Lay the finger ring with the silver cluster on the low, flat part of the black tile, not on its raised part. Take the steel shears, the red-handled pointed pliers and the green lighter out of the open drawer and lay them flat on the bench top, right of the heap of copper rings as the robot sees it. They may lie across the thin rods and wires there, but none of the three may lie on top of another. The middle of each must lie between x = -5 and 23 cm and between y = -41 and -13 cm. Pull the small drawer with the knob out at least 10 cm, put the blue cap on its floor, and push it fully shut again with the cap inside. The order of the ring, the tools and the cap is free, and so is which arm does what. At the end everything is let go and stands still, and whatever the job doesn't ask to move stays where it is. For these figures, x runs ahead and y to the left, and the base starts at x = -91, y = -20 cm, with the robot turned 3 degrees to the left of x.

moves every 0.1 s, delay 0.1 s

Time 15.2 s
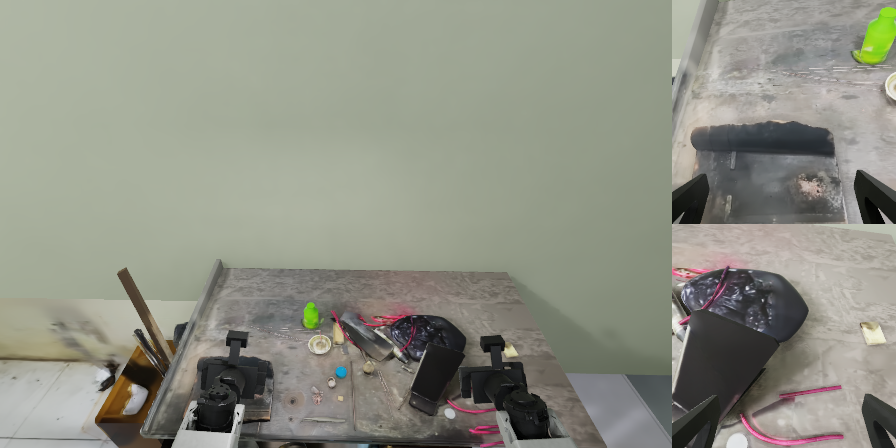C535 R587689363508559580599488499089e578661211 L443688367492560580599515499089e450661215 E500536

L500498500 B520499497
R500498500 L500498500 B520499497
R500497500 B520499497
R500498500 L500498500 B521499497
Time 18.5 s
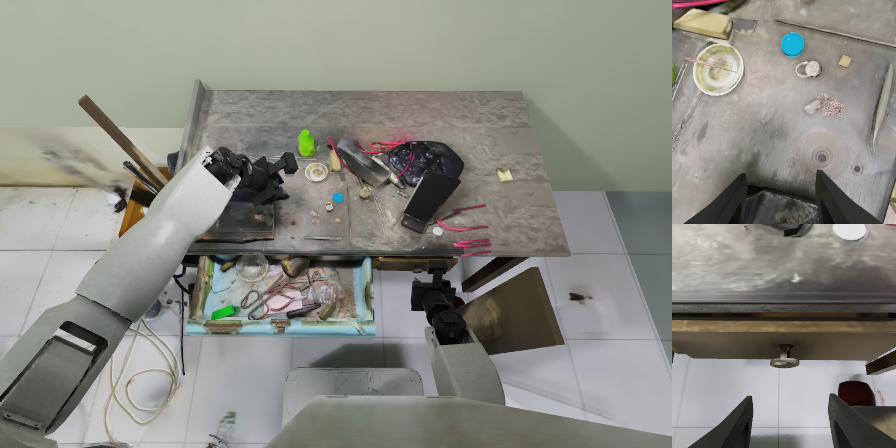C566 R556720306502570571600500497047e562640167 L466686356546587519521510403042e403623246 E500566

R500498500 L517501508498533512500e512481546
R506498501 L519500509500533511500e517483544
R503497501 L523500508501532510500e521486539
R501497500 L523499508502530509500
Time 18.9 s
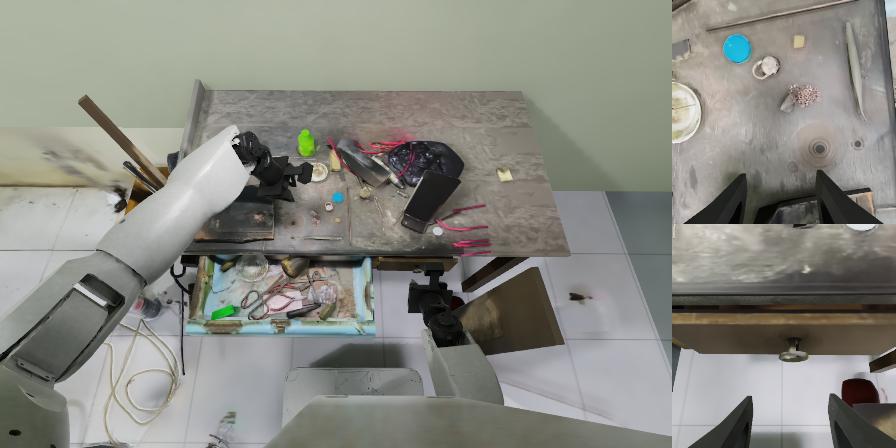C566 R555720305501571571600500498047e564639167 L472690356536593498475507403042e408618260 E500566

R500498500 L522500507502528509500
Re509498501 L520501506503527509500
R500498501e510499501 L521502505504527508500
R502498501 L522502504504527508500
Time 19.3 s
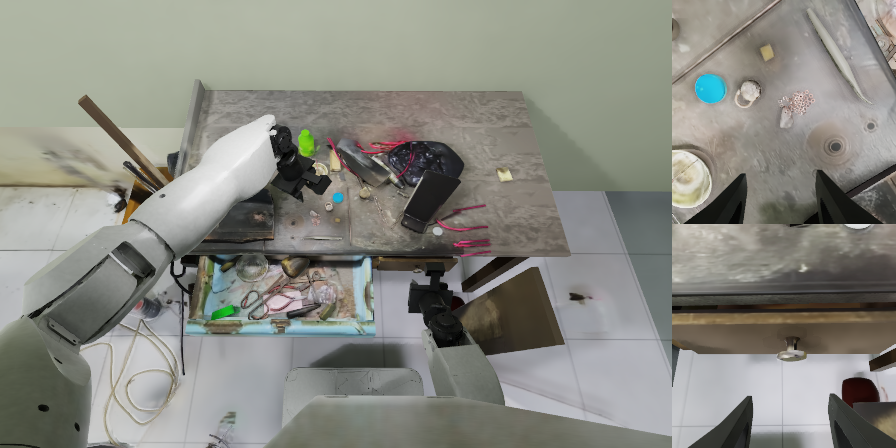C566 R556720305502571571600500498047e565639167 L479693357521597490438505422042e416615270 E500566

R500497501 L521502504505527508500
R499497501 L522502504506527507500
R499498500 L521504504507527507500
L520506504507526506500
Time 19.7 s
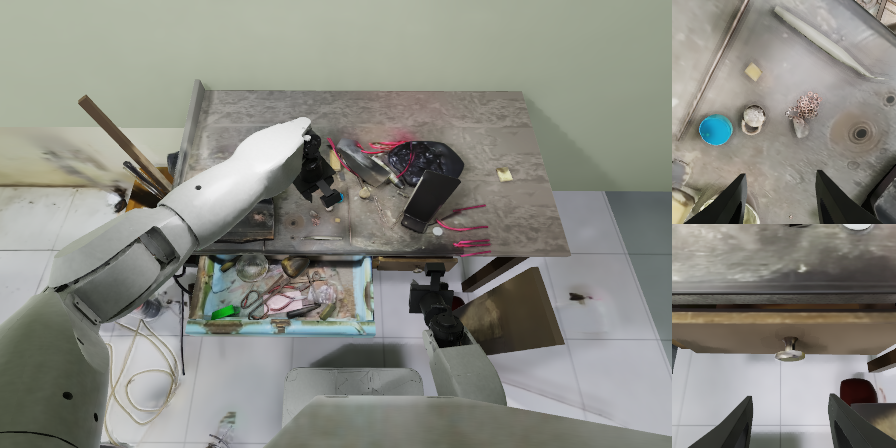C566 R556720305502571571600499498047e566640167 L485696357507599492414502448042e422613276 E500566

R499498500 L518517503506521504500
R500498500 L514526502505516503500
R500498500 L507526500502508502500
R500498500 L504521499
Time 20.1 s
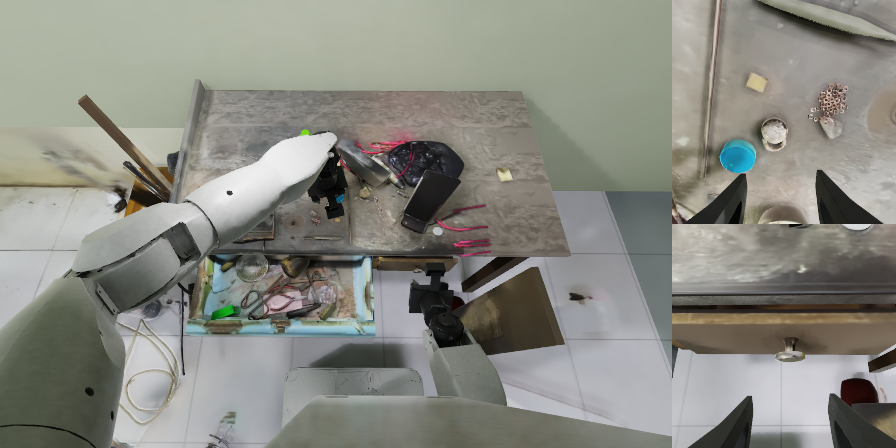C566 R556720305502571571600500498047e567640167 L491705359499600500403499475042e428613279 E500566

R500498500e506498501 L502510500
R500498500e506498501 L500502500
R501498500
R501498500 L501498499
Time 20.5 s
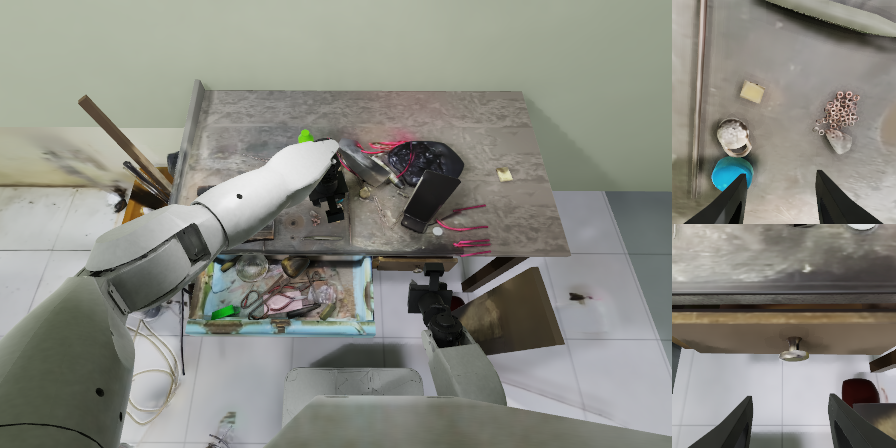C566 R555720305501571571600500498047e568640168 L491708359500600499403499474042e431614279 E500566

R500498500 L501499499
R500498500
R500498500
R500498500 L501498500
R500498500 L501498499
R500498500
R500498500
R500498500
R500498500 L499498500
R501505507 L509498499500496500493
R502513514 L520499497500492500493
R502519522 L526506496500491500500
R501521526 L528513495500492499500
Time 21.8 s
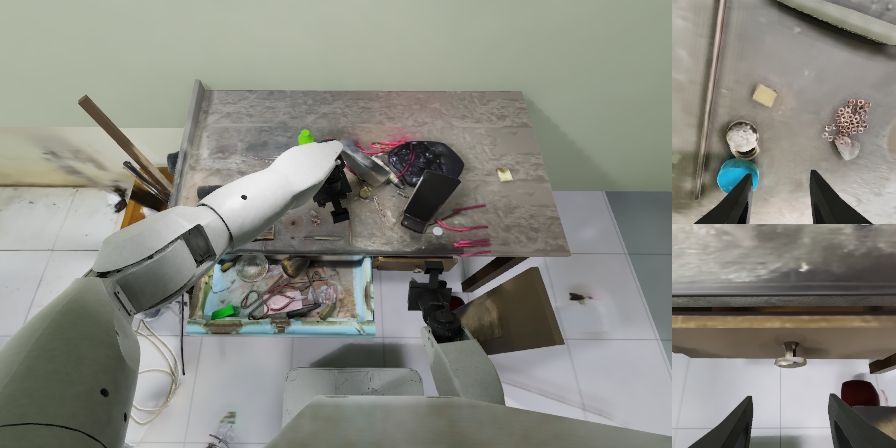C566 R556725309502571571600499498047e568641173 L496709359499600500406499466035e434616278 E500566

R500516522 L517515496499495499500
R500510516 L505514498
R499505509 L498509501
R497503505 L495505501
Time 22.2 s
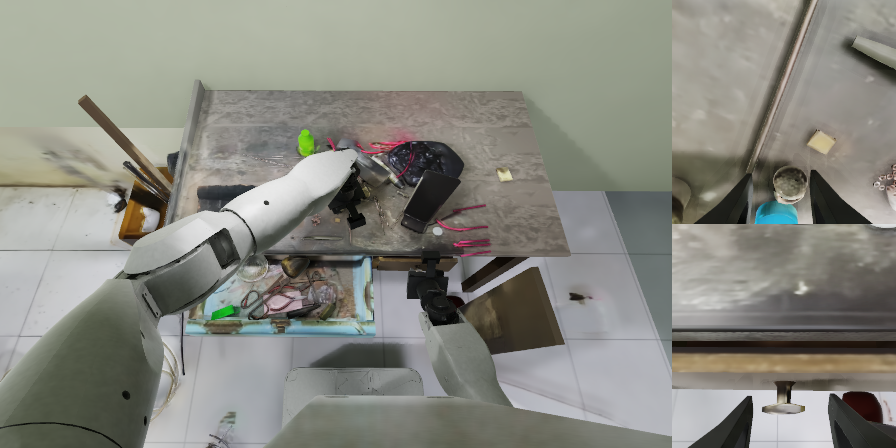C566 R557730317502570572600499498047e568644181 L501715357500600499408500462035e441618278 E500566

R498502501499500501460 L498501501500500500466
R497500499500500501460 L499499501500500500466
R498499499500500500468 L500498501500500500480
R501499499500501500475 L500498501500500500480
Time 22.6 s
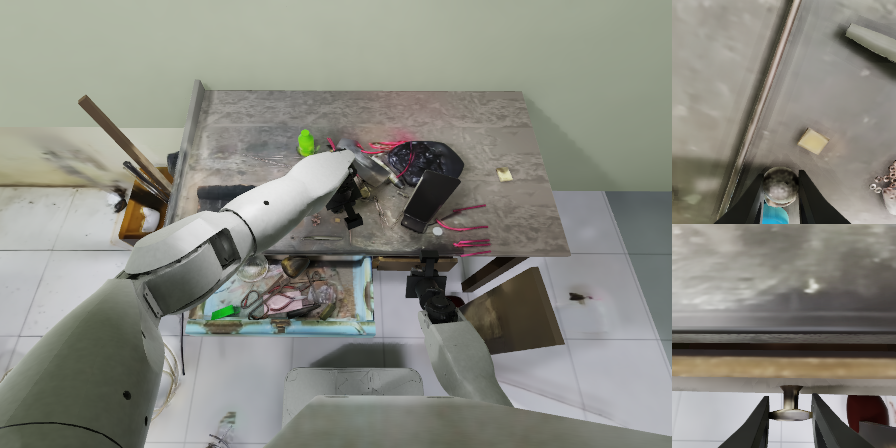C566 R556731317500570571600500499026e568644182 L500716357500600499408499462021e441618278 E500566

R501499499500501500475 L500498501500500500480
R501499499500501499475 L500498501
R500499488 L500487501
R500499477 L500476500
R500500462 L501465501
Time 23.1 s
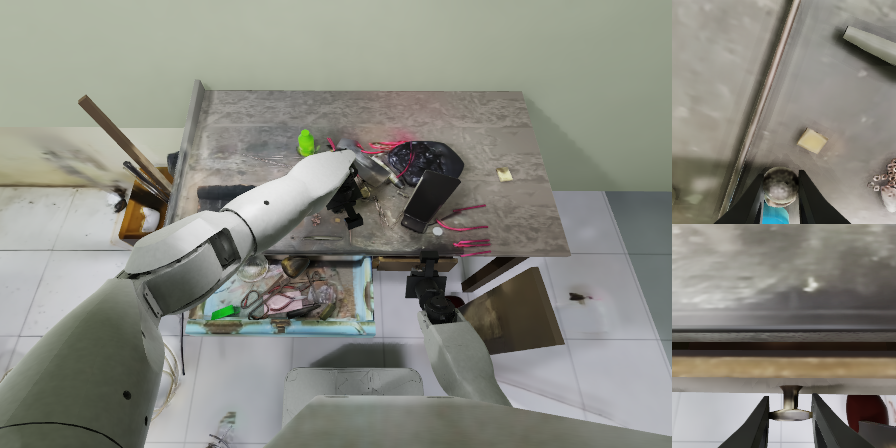C566 R556731315501570571600500498026e567643178 L502713356500600498407499463021e439617278 E500566

R500500453 L496462503
R500500450 L493475505
R499500451 L495489504
R500500452 L496497501
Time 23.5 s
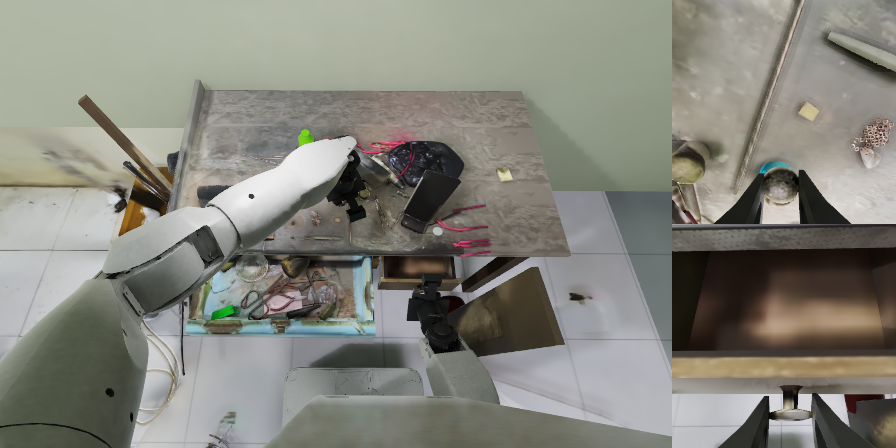C566 R556731300502570572600500498026e568640167 L501703357500600499407500463021e435616278 E500566

R500500453 L498498500
R500500461 L498499500
R500500470 L499498500
R500500484 L499498499
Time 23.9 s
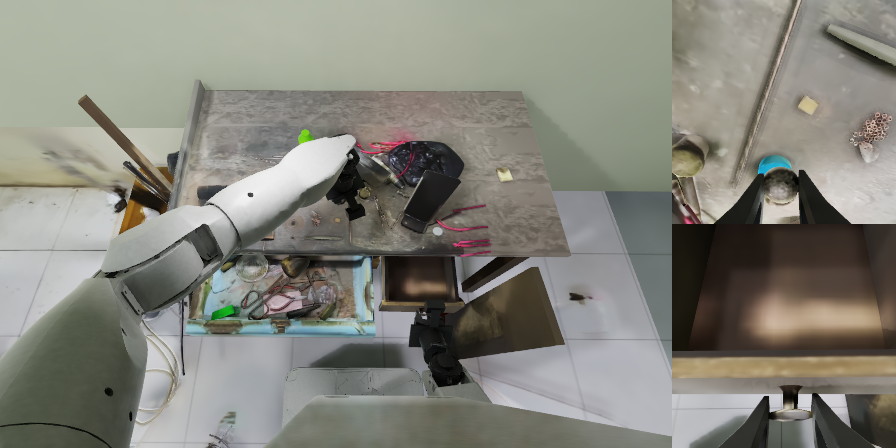C566 R556731285502570572600500497026e568634156 L501703358500600499407500463021e435616279 E500566

R500500492
R500499497
R500499497
R500499497
R500499497
R500499498
hold
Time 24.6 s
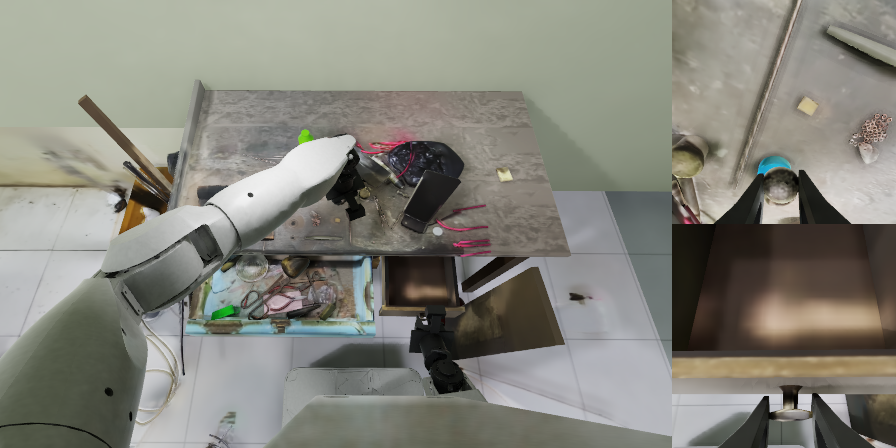C566 R556731283502570572600500497026e569633154 L501703358500600499407500462021e434616279 E500566

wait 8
R500498499500499500523 L489498499500496500490
R500498500500499500523 L479497497500491500490
R500499500500500500520 L457496494500483501490
R498498502 L441495492500477501490
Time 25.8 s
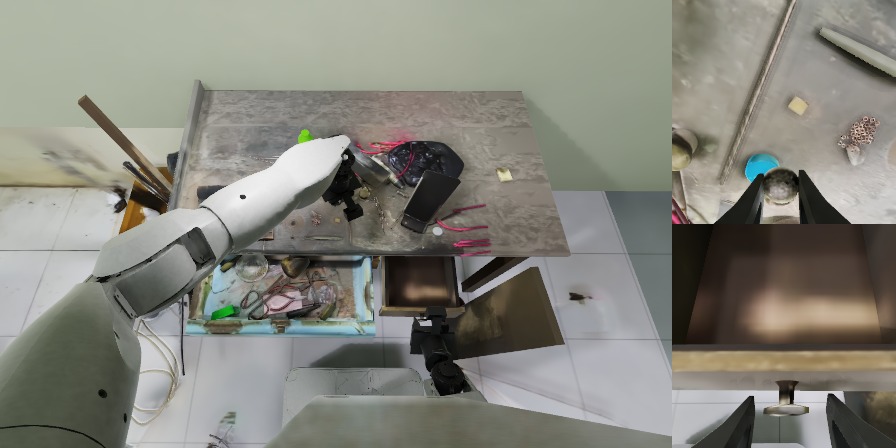C566 R557731282502570572600500498046e570633154 L497702357501600499411500454021e430616276 E500566

R498496503 L430496490500474501490
R499497502 L427497489500473501490
R499487497 L429497487499473501490
R499477493 L432496487499473501490
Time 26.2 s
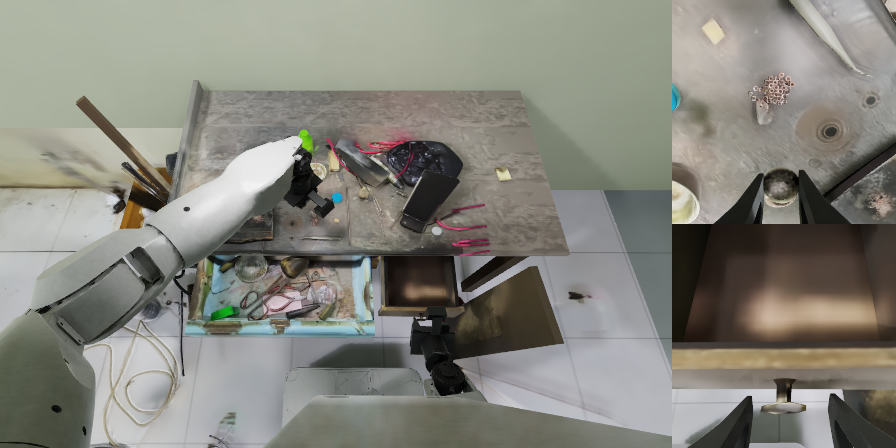C566 R557730282501570571600500498047e571632152 L468701353500600499439500421021e412616266 E500566

R494463495500494501500 L434495488500473500490
R490457498499487500500 L434495487500473500490
R486453514500478499500 L433497487500474501490
R482455526500473499500 L434497488500475501490
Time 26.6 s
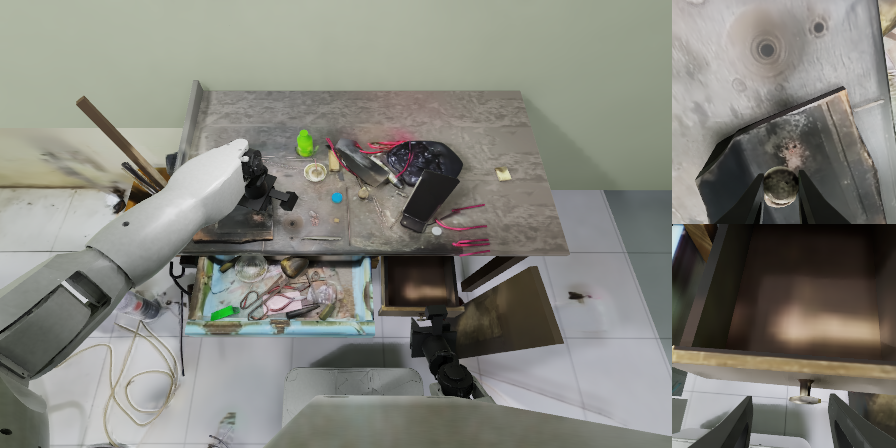C566 R550716281488571569599502515047e578630151 L442699349500600499474499403021e398613256 E500566

R482466539500474498500 L447505490500480501490
R490477535501483498500 L473506494500490501490
R489483535501484498500 L480512495499491500490
R489490523499487498500 L493507497500494498490
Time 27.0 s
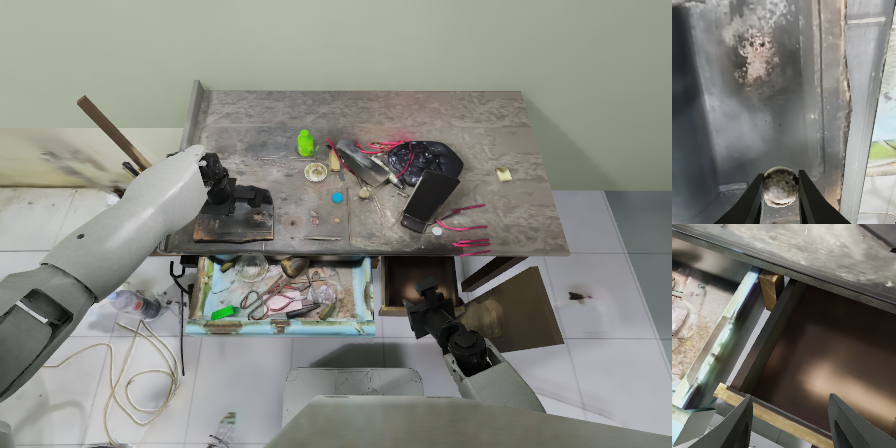C566 R544706293471571564591501541047e593633160 L426700346499600499494499400021e392612250 E500566

R486493523498485498500 L494514499500497500490
R493493528500488498500 L499510501
R487491542499481497500 L500515501501499500490
R478490550498475496500 L502515501
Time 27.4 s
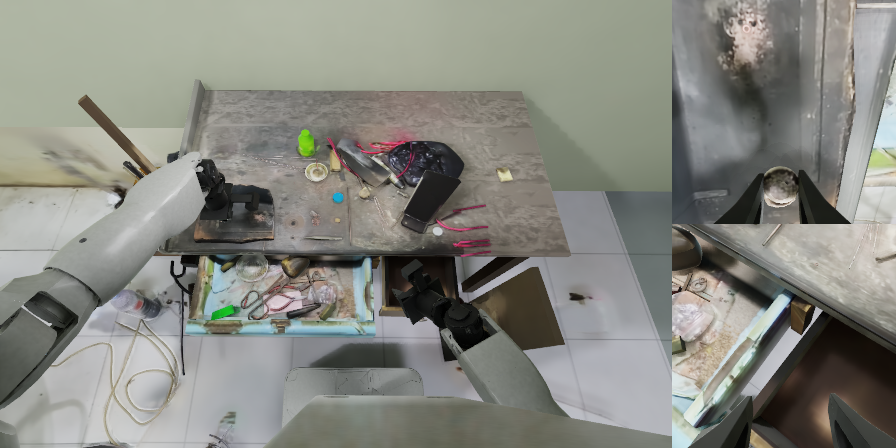C566 R538705302459574554580501560047e601637176 L423706346500600499499499400021e394614249 E500566

R470488559497468496500e528506602 L503516500
R470485571498464494500e525502621 L504510500
R466485580498459492500e519496639 L504506502
R461485587497453490500e510488656 L503502502500501500523
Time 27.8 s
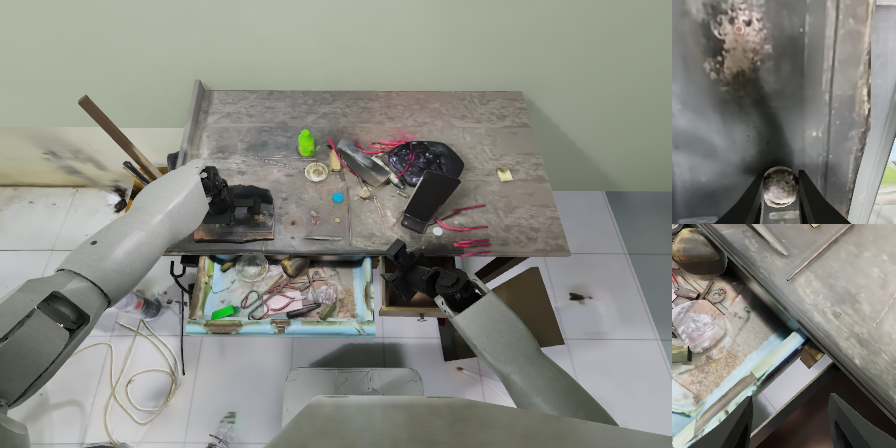C566 R530704310450575543566502575047e605639193 L423711345500600499500499400021e395615250 E500566

R462485586497454489500e503484655 L504500502500501499523
R466485586497455488500e497479653 L504500502501501499519
R468485587497455486500e490474652 L503498502
R472485586497456485500e485470648 L503498502
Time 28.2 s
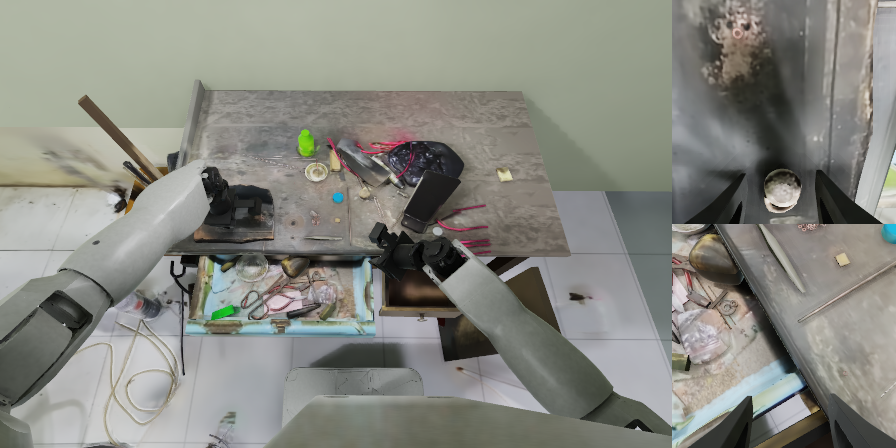C566 R521703320444577529548502587047e606639212 L423711346500600499500499400042e396616250 E500566

R473485587498455484500e477465648 L502498501
R475484585498457483500e471462642 L502498501
R473484587499456481500e461458642 L502498501
R475484583499458481500e457456633 L501498501
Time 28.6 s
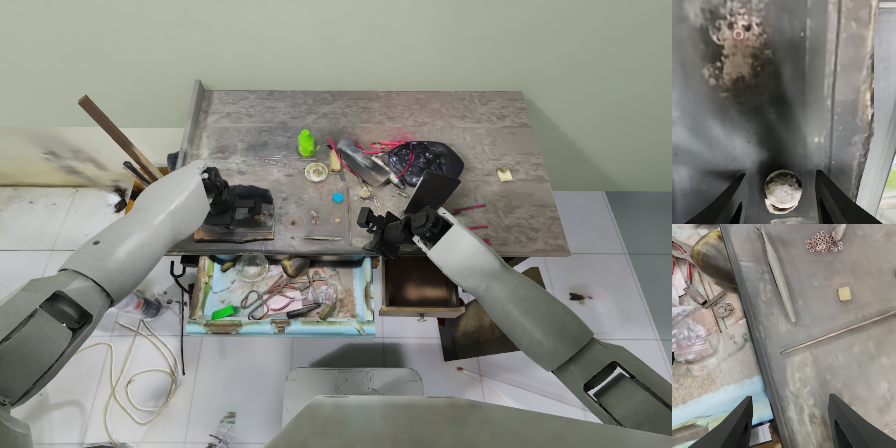C566 R516704330443581517529501596047e604637231 L423712346500600499499499400042e396616250 E500566

R474484585500457479500e446451633
R478484581500460479500e445451622 Le503502499
R476484584502459478500e433445621 L500487499e497498496
R479483578502463479500e435447607 L501489497
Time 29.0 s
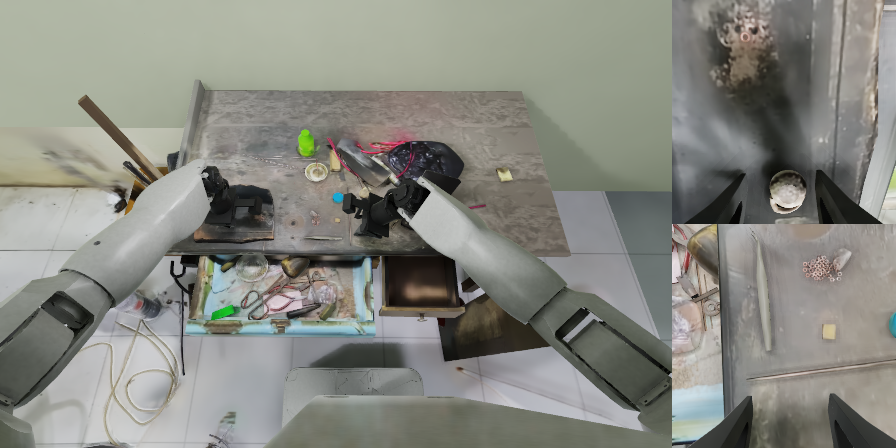C566 R510704342448586502504500600047e596631253 L424710346500600500499500400042e396616249 E500566

R477484580503461478500e422442605 L500482496
R480483572504466480500e426446590 L495487498
R479487572505466479500e416444582 L490483483499495501500
R477492571506466480500e400440575 L489480469498492501500
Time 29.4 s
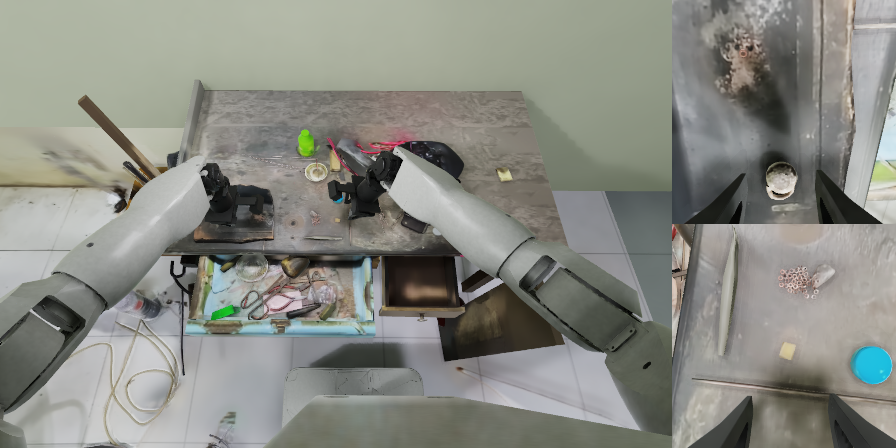C566 R505705354460591492480499598047e582623271 L425705345501600500501500400042e392614246 E500566

R480499558505473484500e406448558 L487488449496491501500
R484496543504480488500e426459541 L487498462497493501500
R488501530503486491500e437467527 L487505457497493501500
R491499518502493495500e459479515 L493502470499494500500
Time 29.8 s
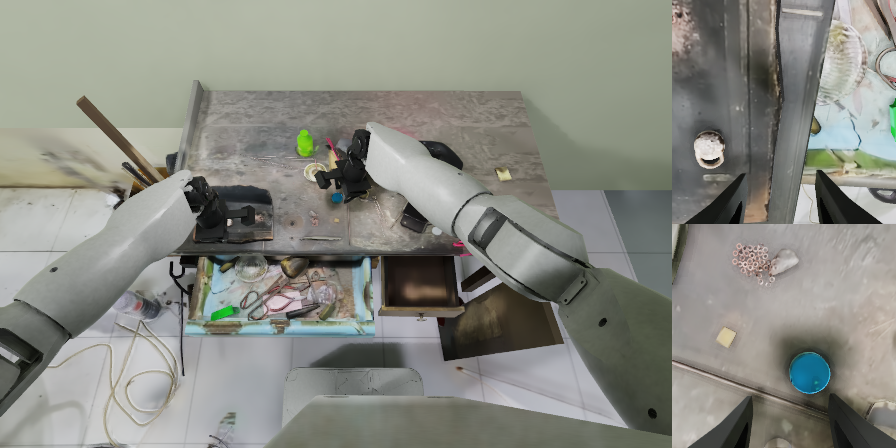C566 R501708367475596489458500591047e564614283 L421703329501600496513496401042e384611235 E500566

R493496507 L494501456498493500500
R497497501 L487503443497489501500
R504500499 L484507431496487500500
R503500499 L483514425495487500500e481485448
